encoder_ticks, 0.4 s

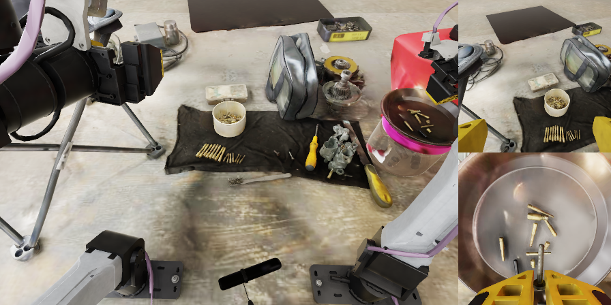R joints -28 108 112 -86 0 -42, 328 -409 207, 11 -7 -99, 23 -97 9, 7. L joints -11 37 68 -50 3 1, 207 181 380, 92 -23 -32, -25 -97 0, 79. Camera -106 25 567, 61 3 -79, 3 -100 -1
1725,3277,3317,1071,2050,1568,7,1918,2465,2825,1479,2077,2060,79

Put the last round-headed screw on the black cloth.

1722,3295,3329,1051,2047,1578,0,1918,2465,2825,1479,2077,2060,80
